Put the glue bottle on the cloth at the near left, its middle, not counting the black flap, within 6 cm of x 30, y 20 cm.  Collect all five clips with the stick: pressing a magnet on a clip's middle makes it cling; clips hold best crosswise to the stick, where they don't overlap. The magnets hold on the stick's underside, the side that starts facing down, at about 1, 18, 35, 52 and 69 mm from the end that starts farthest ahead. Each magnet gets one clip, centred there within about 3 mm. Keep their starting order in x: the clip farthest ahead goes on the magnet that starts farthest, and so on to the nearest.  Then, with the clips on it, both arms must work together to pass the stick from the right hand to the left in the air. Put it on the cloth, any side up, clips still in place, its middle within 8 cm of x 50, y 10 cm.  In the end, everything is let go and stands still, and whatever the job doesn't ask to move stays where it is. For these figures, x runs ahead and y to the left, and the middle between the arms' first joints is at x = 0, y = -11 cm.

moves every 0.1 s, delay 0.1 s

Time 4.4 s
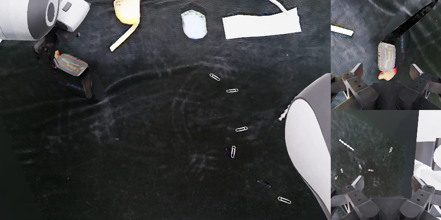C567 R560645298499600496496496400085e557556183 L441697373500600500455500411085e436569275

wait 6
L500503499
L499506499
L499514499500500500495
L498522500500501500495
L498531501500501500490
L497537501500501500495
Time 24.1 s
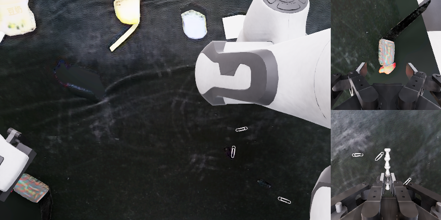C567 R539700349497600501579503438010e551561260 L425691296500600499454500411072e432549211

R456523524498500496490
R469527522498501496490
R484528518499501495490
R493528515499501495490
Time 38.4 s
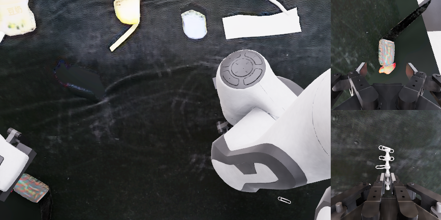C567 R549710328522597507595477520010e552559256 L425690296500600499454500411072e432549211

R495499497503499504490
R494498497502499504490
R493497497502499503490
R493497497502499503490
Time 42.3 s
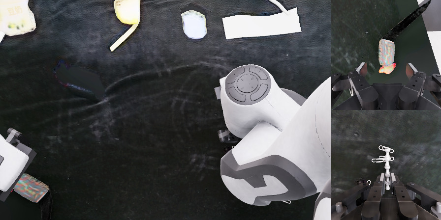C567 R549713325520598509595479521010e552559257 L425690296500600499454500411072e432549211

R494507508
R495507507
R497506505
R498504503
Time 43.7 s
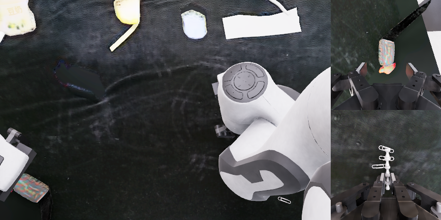C567 R547712329519597511595479521010e551560258 L425690296500600499454500411072e432549211

R501467494498480500490
R502475491498474500490
R503488487497475500490
R503499485497477501490
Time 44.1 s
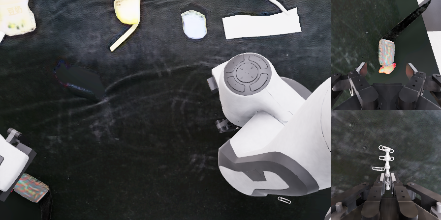C567 R546706332518597515590477538010e552558254 L425690296500600499454500411072e432549211

R502505486498484501490
R502509488499489501490
R502509490499494501490
R503509491499496501490
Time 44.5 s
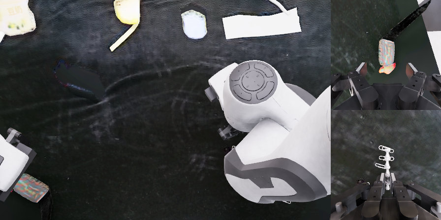C567 R546708330516597517583478551010e553558255 L425690296500600499454500411072e432549211

R504506493
R504502494
R503499495
R503497496
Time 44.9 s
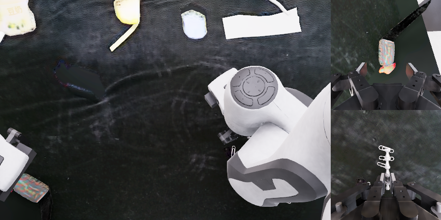C567 R546710329515598516582479553010e553559257 L425690296500600499454500411072e432549211

R503497496
R503497496
R503497496
R503497496
R502497495
R500497496
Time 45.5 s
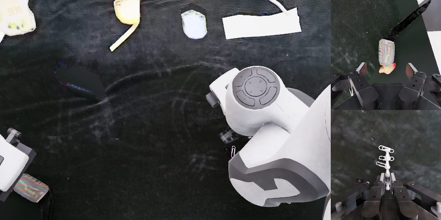C567 R547710329515598516582479553010e553559257 L425690296500600499454500411072e432549211

R499497496
R499496498
R499496499
R500496499
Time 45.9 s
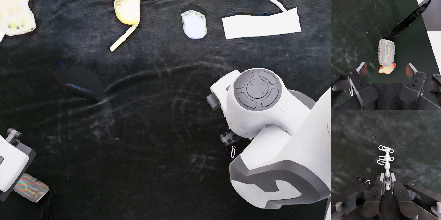C567 R547710328514598516582479553010e554559256 L425690296500600499454500411072e432549211

R500498499
R501499499
hold
hold
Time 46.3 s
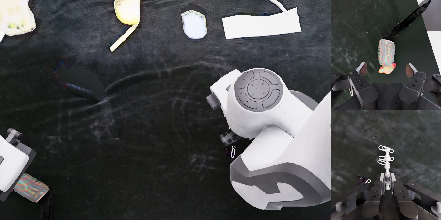C567 R546709328514598517582479554010e554558255 L425690296500600499454500411072e432549211

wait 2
R498502502
R495502503
R495502503
R496502504
R498502504
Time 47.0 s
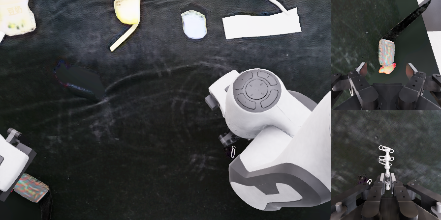C567 R546709328514598517581479554010e554558255 L425690296500600499454500411072e432549211

R499502504
R499502504
R499502504
R499502505
R499502505
R498502504
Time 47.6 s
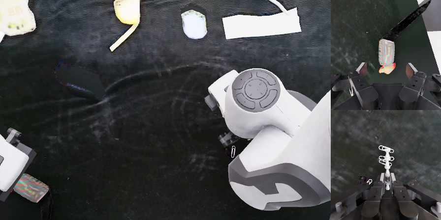C567 R546709328514598517581479555010e554558255 L425690296500600499454500411072e432549211

R498502503
R498503501
R498504500
R498504500
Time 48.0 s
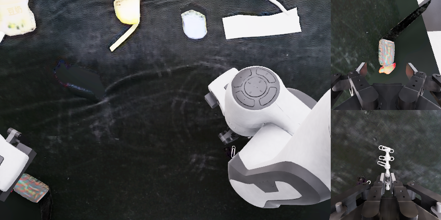C567 R546709329514598517581479554010e554558255 L425690296500600499454500411072e432549211

R498503500
R498505501
R498506501
R499508501
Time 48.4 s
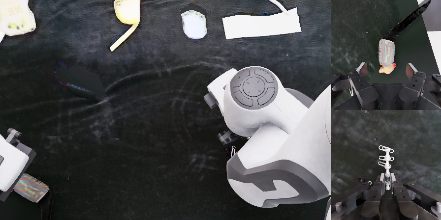C567 R545710329514598516582479554010e553559257 L425690296500600499454500411072e432549211

R500510501
R501510501
R502510502
R503507502
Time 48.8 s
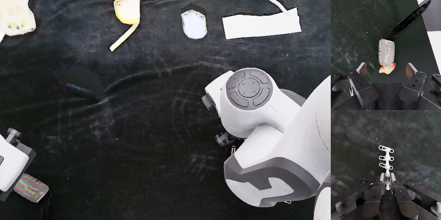C567 R545713328515598515582480553010e552560259 L425690296500600499454500411072e432549211

R503504503
R503501503
R503500502
R503500501
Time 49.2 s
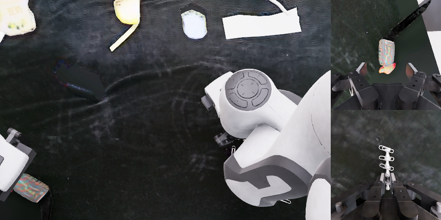C567 R544714329515598514583480552010e552561260 L425690296500600499454500411072e432549211

R503500501
R503500501
R502500500
hold
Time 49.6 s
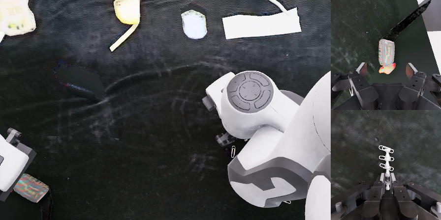C567 R545714329514598516582479553010e552561260 L425690296500600499454500411072e432549211

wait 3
R500496499
R500492499
R500484498
R500476498
R499467495499495500490
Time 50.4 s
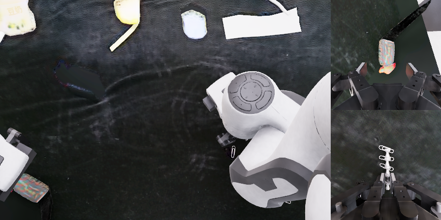C567 R545714329514598517582479554010e552561260 L425690296500600499454500411072e432549211

R500461492499490500490
R501463484499480500490
R502468476499473500490
R502477469499464500490
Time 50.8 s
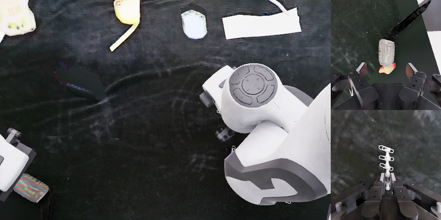C567 R543707330511597519572479566010e554558254 L425690296500600499454500411072e432549211

R500484467499458501490
R499491468500458501490
R500495471500461501490
R501500476501469500490
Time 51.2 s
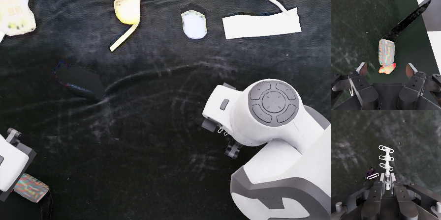C567 R541705324502598521543480588010e556555250 L425690296500600499454500411072e432549211

R502503481501476500490
R503506487501485499490
R503509491500491499490
R504510494500495499490
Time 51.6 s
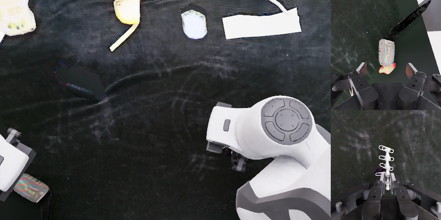C567 R541707319497598522523479595010e558555250 L425690296500600499454500411072e432549211

R501510496
R499506498
R499503500
hold
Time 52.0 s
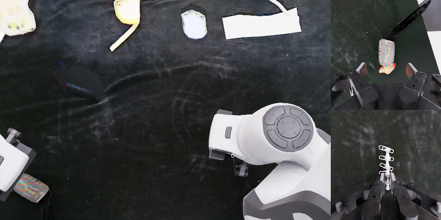C567 R541710317497598521520480596010e556557252 L425690296500600499454500411072e432549211

R501499503
R501499503
R501499503
R500499503
R500499502
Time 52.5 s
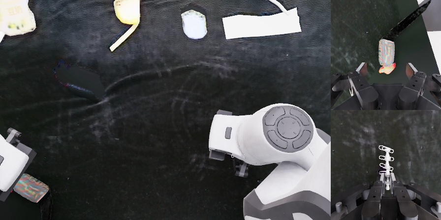C567 R542710317497598522520479596010e556557252 L425690296500600499454500411072e432549211

hold
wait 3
R500502500
R500504500
R500507500
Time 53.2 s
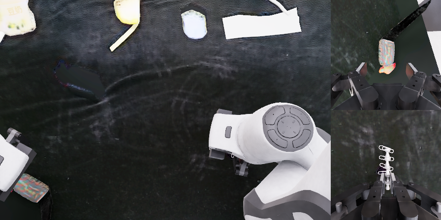C567 R542709318497598522519479596010e556557253 L425690296500600499454500411072e432549211

R500509500
R499510501
R499511501
R499511501
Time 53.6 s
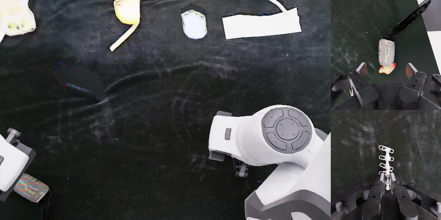C567 R542711318497598522519479596010e554558254 L425690296500600499454500411072e432549211

R500510501
R500508501
R500505501
R500503501
